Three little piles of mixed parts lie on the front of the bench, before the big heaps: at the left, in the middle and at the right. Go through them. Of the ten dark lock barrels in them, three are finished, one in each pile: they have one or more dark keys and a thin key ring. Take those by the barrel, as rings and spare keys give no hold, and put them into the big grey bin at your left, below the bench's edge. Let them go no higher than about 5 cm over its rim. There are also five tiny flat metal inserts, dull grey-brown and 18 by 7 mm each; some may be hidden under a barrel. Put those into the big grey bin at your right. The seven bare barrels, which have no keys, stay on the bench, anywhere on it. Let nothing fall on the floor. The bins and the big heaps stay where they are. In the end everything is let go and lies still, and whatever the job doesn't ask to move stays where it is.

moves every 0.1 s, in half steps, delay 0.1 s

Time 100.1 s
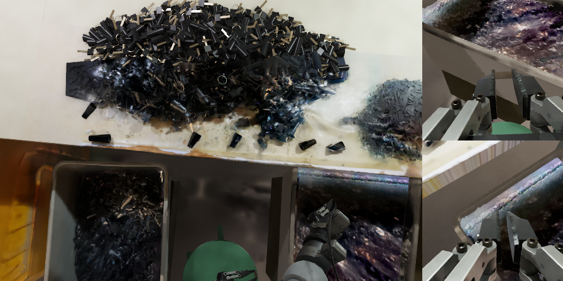C582 R589737244550570551573499431012e597682124 L535754185580557518534482407017e395668170

R486446546500512500500 L554524463499504496490e535554504
R487458554500514502495 L553524461498504496490
R488470560498514502495 L555522461499504494490
R485476558498512500500 L554522465499504494490
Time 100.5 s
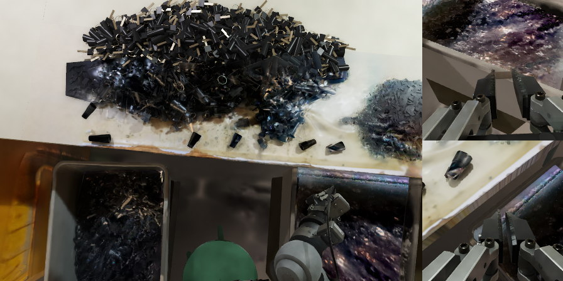C582 R585727254553571547566499425007e589680135 L547758177582554515530481406017e403678172

R491488558500512500500 L552524463498504496490e535558493
R490500562500512500500 L554524465499504494490e533566490
R490506560498512500500e427478558 L554524465497502494490
R492506560498512498500e421476557 L554524465499502494490
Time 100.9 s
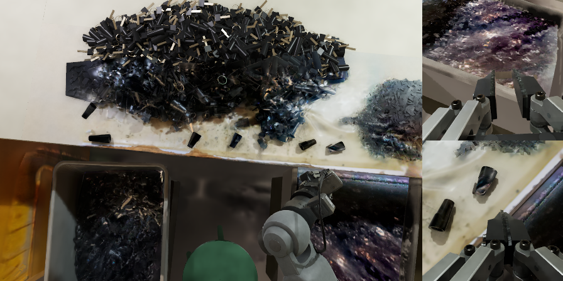C582 R581725266556571542561500421003e575678148 L558762169585551512526480406017e411688171

R498502561499512496500 L556520465499504494490e538560483
R495506555498510498500 L552524463499504496490e531566478
R504504528498508500500 L552528465498502496490
R513500504 L554530463498502496490
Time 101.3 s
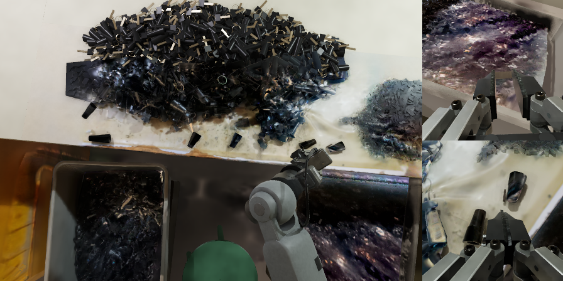C582 R578726278558571539556499417003e559675158 L569766162587548510522479405017e418699167

R512500496 L548528468499502496490e535558471
R504500498 L539538473499502496490e526564464
L532542480
L526538485
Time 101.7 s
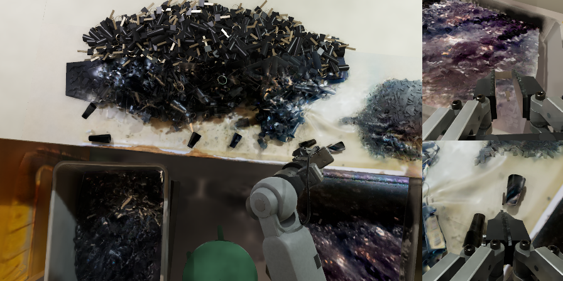C582 R579726278559571538555499416003e557674159 L578772155589545508520478404017e425709162

L519526488e511538474
Re502486500 L511526491e500540472
Re502484500 L509524495
R504496501 L508522497
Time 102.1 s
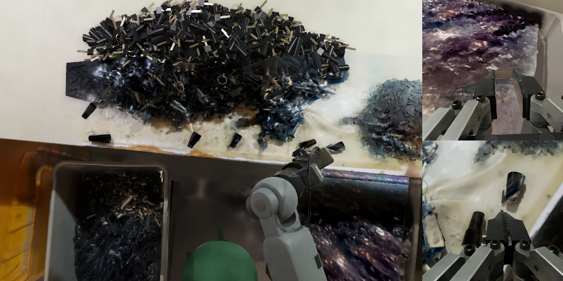C582 R579726278559572537554499416003e558674159 L582777153589545508520478404017e428716157

L507516495
R498504500 L505516495
L505516495
L505516495
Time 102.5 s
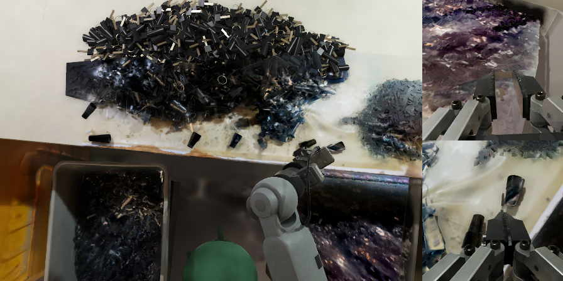C582 R580726278559571537555499416003e558673159 L583780152589545508520478404017e428722153

L506514497
L504510499498500500514
Re502488500 L502504500498500500513
Re502488500 L500502502500500500511
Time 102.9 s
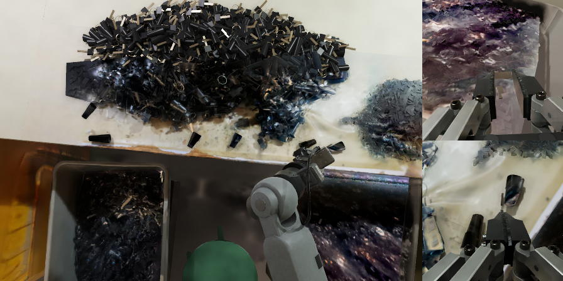C582 R579727278559572537555499416003e558673159 L584782151589545508520478405021e428727148

R502496500
hold
hold
hold
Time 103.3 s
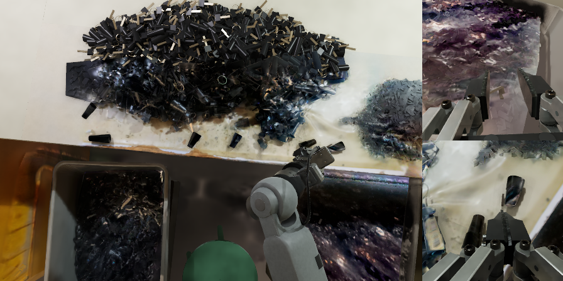C582 R580726278559571538555499416003e558671159 L584782151589545508520478404028e428727148

hold
hold
hold
hold
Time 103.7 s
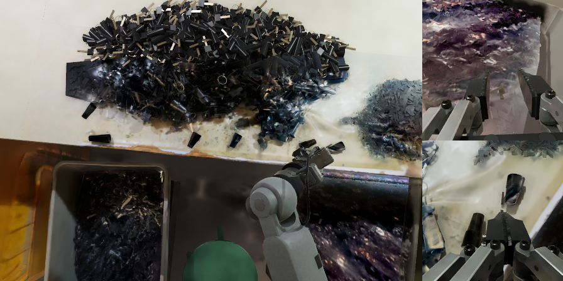C582 R579726278559571537555499416003e558671159 L584782151589545508520478405028e428726149

R515506508 L500470498
R528512517 L498440500
R537516517 L500418502
R521514509 L501444504e486500502
R515518506 L482454514e472502500
